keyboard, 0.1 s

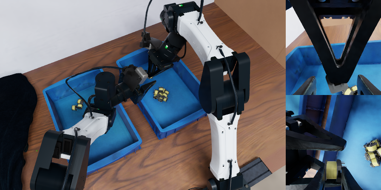R 28 662 504, -46 87 -16, 66 46 59, 15. L 16 684 499, 78 14 61, 59 16 -79, 46. Camera 834, 0 85 53, 100 0 0

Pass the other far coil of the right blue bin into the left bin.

R> x6 L> x3
